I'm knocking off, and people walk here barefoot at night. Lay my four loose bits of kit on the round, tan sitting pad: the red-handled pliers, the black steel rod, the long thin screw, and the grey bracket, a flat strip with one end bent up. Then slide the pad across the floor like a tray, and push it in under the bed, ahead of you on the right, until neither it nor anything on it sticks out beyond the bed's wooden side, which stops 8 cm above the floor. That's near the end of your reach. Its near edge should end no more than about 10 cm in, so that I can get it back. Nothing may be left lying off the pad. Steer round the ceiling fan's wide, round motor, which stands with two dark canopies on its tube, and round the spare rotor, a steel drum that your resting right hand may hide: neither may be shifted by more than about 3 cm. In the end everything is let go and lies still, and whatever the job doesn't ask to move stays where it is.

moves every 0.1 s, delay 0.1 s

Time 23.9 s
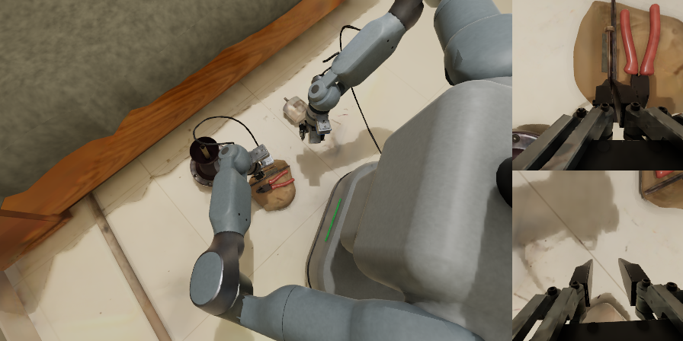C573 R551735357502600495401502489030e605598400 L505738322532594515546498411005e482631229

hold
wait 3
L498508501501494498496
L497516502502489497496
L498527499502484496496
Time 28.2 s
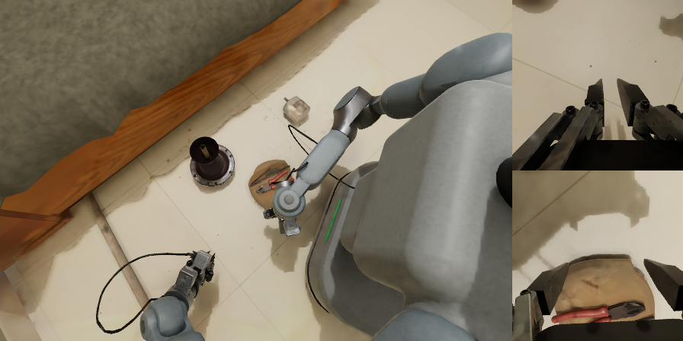C573 R521744279501600502402501481084e578658349 L459723242521586546592498461017e499609156

hold
hold
hold
hold
hold
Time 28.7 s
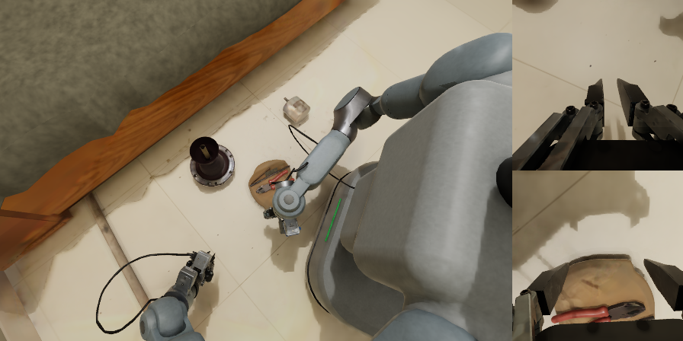C573 R521744279501600502402501481084e579659349 L459723242521586546592498461017e499609156

hold
R501510500500500500475
R502521500500500500475
R505534501501500499483
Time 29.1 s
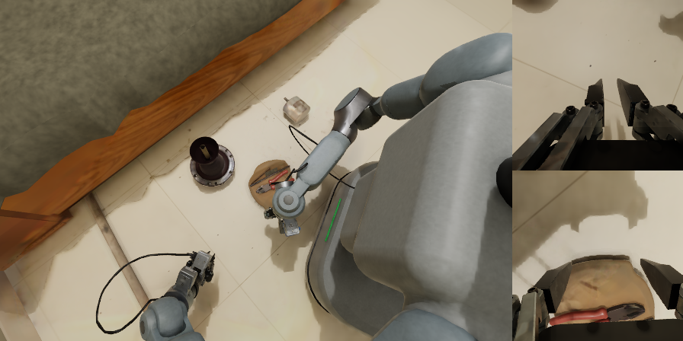C573 R521746279501600502402501481070e580659348 L459723242521586546592498461017e499609156

R506542501e516509481
R505533506e517508485
R505521510
R498508515
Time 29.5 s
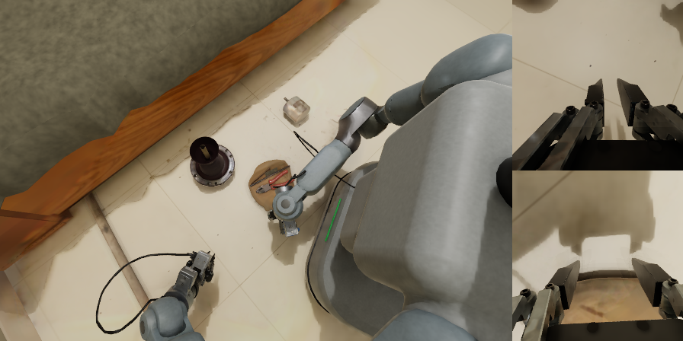C573 R523760280502600502402502480060e584662343 L459723242521586546592498461017e499609156

R497502517500499500500
R495500525501498501500
R492499530502498501500e507496512
R492500537503499501500e507496513
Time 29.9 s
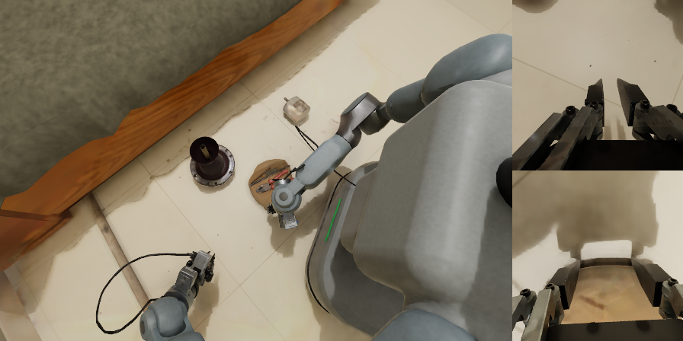C573 R522761287502600503402502478060e585661346 L459723242521586546592498461017e499609156

R491500540504500501500
R491500541504499501500
R489499541504499502500
R488499541505499502500
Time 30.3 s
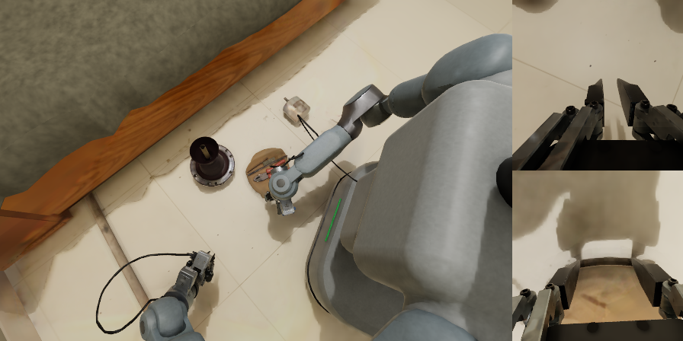C573 R519761301501600507403503476060e587658352 L459723242521586546592498461017e499609156

R488499540505499502500
R488500540505499502500
R488500542506499502500
R488500543507499503500
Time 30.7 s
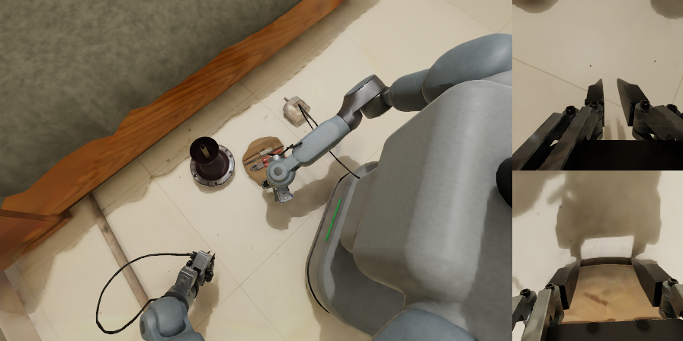C573 R516761316499599513403502474060e587656357 L459723242521586546592498461017e499609156

R488499542508499503500
R489500541508499502500
R489500540508499502500
R490499537507500503500
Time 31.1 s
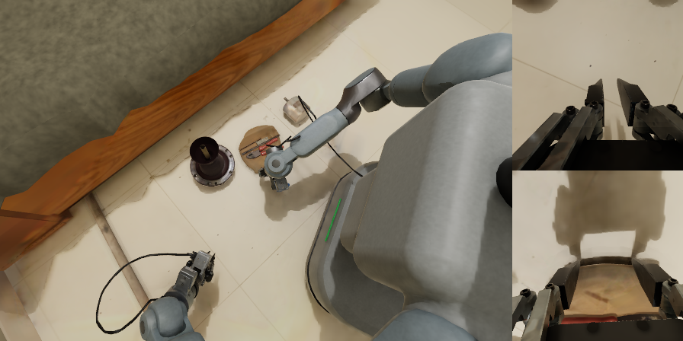C573 R512761331496597523404502473060e586653361 L459723242521586546592498461017e499609156

R491499531506500502500
R495500518503500501500
R497499509
R499499505
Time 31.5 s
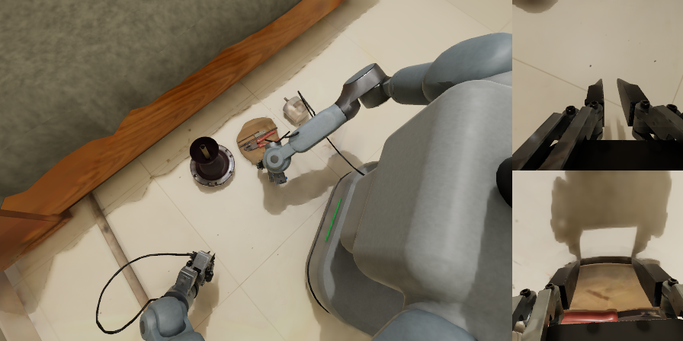C573 R510761340494596528404502472060e586652363 L459723242521586546592498461017e499609156

R499499504
R499499504
R499499503
R498500503
R498500502
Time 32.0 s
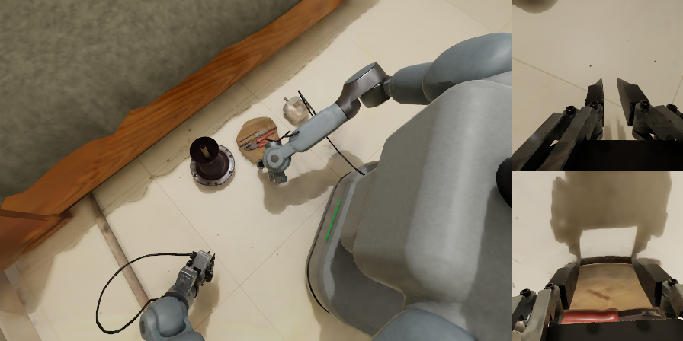C573 R510761340494596528404502472060e586652364 L459723242521586546592498461017e499609156

hold
hold
hold
R497500512503499501500
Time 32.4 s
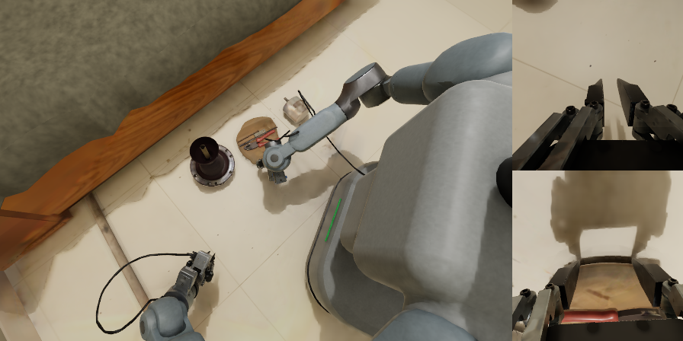C573 R509761340494596528404502472060e586652364 L459723242521586546592498461017e499609156

R494500523506499502500
R491500535508498503500
R490500539509498503500
R490500541510498503500
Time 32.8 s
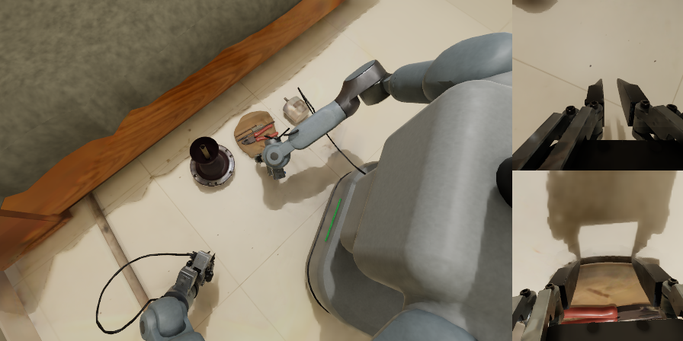C573 R506761353489592538405501470060e585650366 L459723242521586546592498461017e499609156

R490501540510498503500
R490501540511498503500
R490501541512497503500
R490501541512496504500
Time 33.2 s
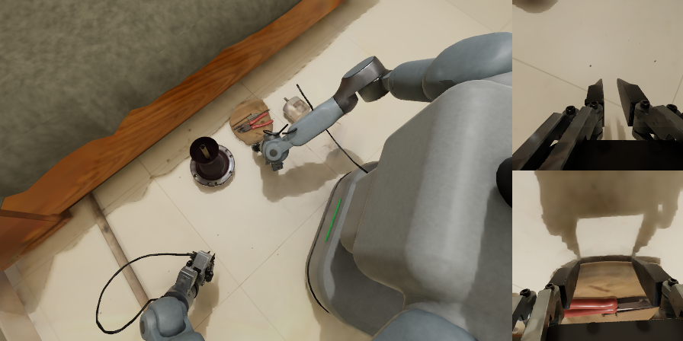C573 R501761369483584551406501466060e584649367 L459723242521586546592498461017e499609156

R490501540512496505500
R492501541511494504500
R493501542511493504500
R495500542510489504500e514497506
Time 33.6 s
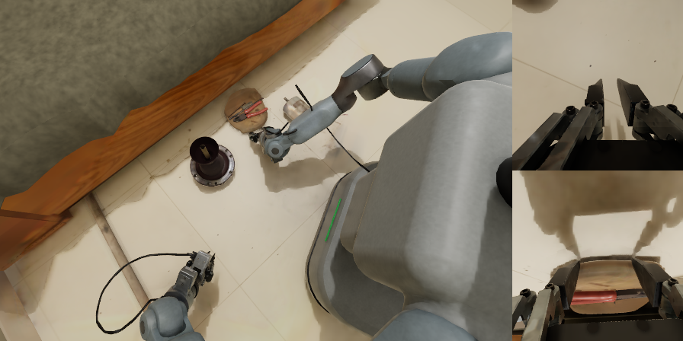C573 R497761384473575561409500459060e584648369 L459723242521586546592498461017e499609156

R498500541508485504500e520494511
R501502541506484503500
R499503540505484502500
R489502537503490501500
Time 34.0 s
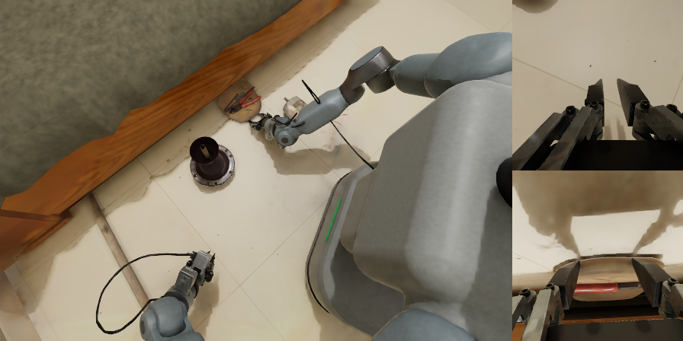C573 R494761400455566560420499440060e589645373 L459723242521586546592498461017e499609156

R482501536502496500500
R474498534
R471498532
R470498532
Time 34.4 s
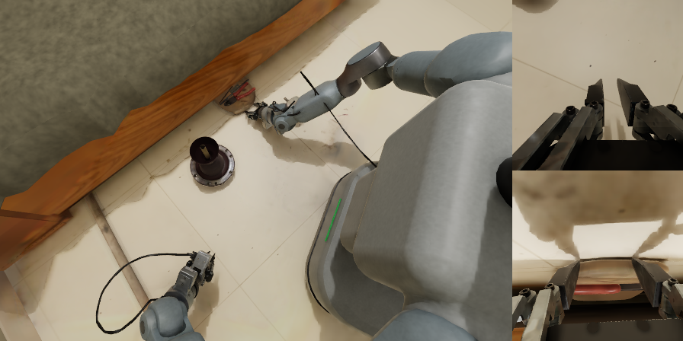C573 R486761414450565558425501434060e585644374 L459723242521586546592498461017e499609156

R471498533
R472497534
R472497534
R475497532500502500500
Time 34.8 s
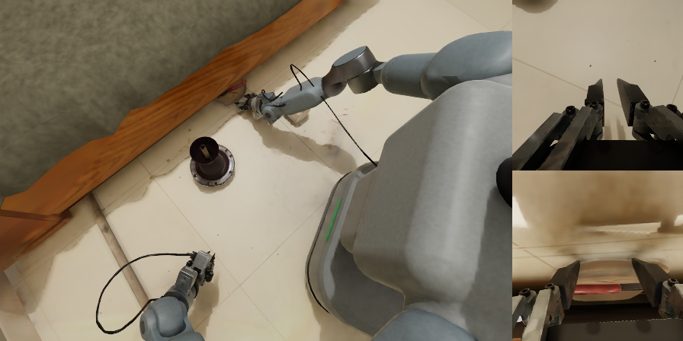C573 R475761426450565557425500434060e573644370 L459723242521586546592498461017e499609156

R478498529
R483498524
R488498520500501499500
R496498513
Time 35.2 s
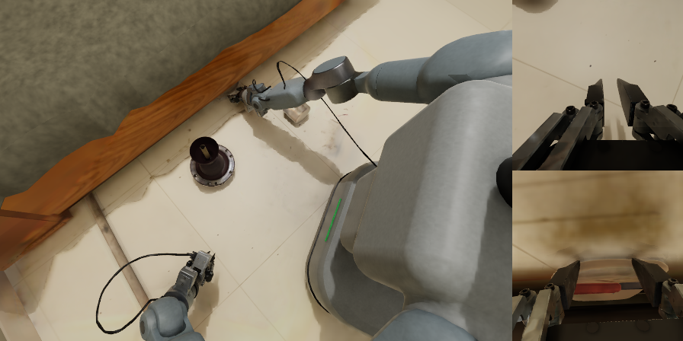C573 R466761435450565557425499434060e558644361 L459723242521586546592498461017e499609156

R502497510
R503499505e496500496
hold
hold
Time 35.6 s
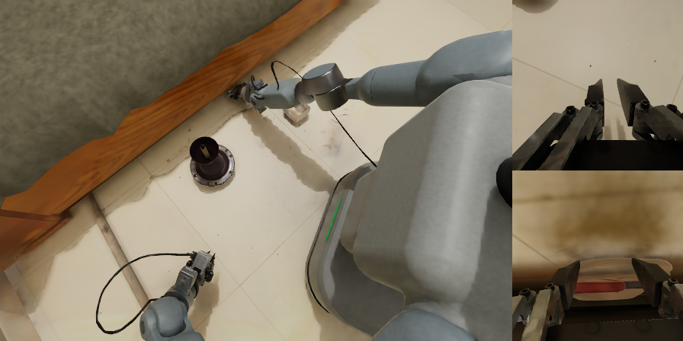C573 R465761438451566557424500435060e551643357 L459723242521586546592498461017e499609156

hold
R499500498
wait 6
R507500492
R514500484
R523500467e562501541
R525502452498497500500
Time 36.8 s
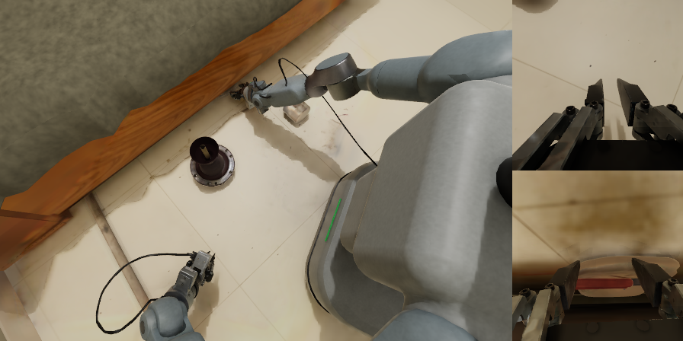C573 R472759436453565560422502437060e565643367 L459723242521586546592498461017e499609156

R527497446496497499540
R530491450495498498540
R531480455494499496530
R530473454492498495511
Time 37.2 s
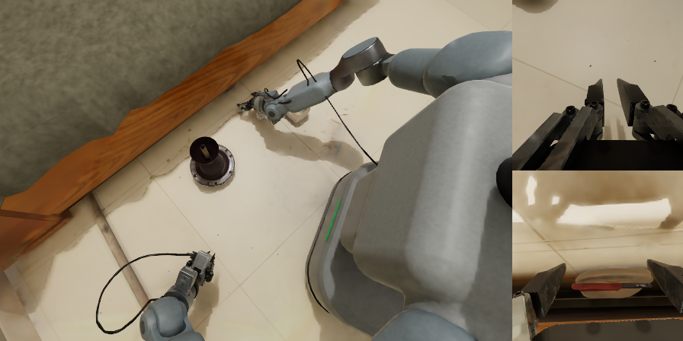C573 R484757420455568557423502436094e583640377 L459723242521586546592498461017e499609156

R519476462493498496500
R512483473495498497500
R505492484497499499500
R503497495
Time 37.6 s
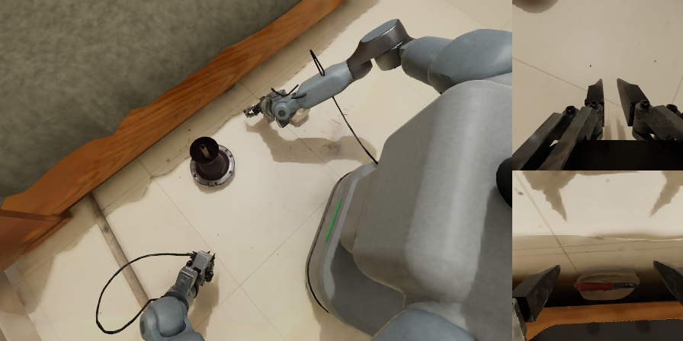C573 R491749408458575551424501435101e593634384 L459723242521586546592498461017e499609156

R502500499
hold
R502501501
R502501501
hold
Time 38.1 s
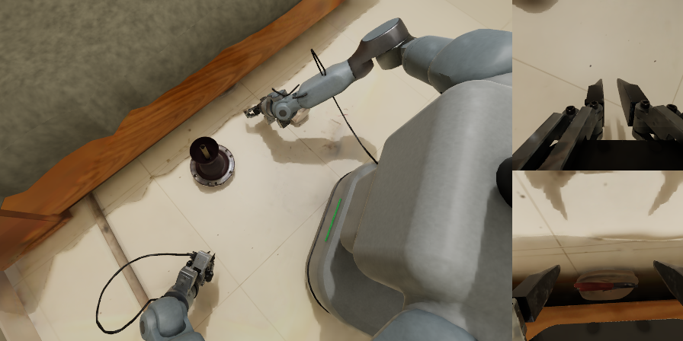C573 R491748407458575550424501435101e594634384 L459723242521586546592498461017e499609156

hold
hold
hold
hold
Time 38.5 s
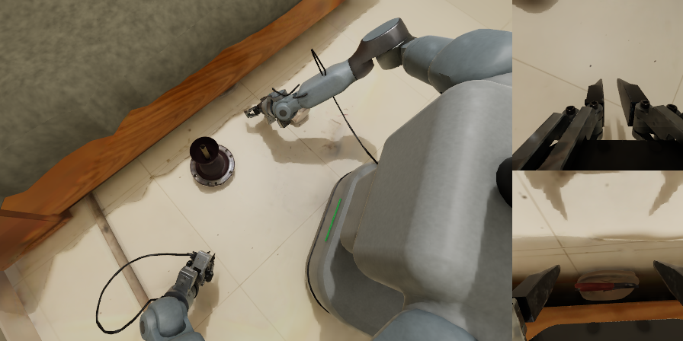C573 R492749407458575550424501435101e594634384 L459723242521586546592498461017e499609156

hold
hold
hold
hold
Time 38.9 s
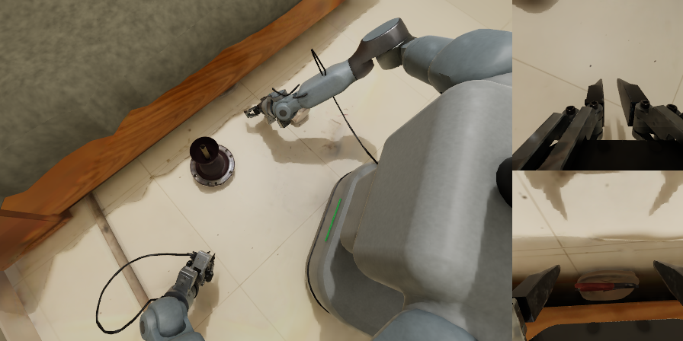C573 R492749407458575550424501435101e594634384 L459723242521586546592498461017e499609156

hold
hold
hold
hold
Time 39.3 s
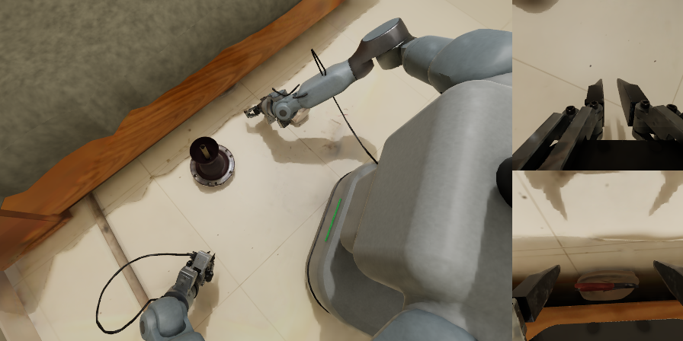C573 R492749407458575550424501435101e594634384 L459723242521586546592498461017e499609156

done
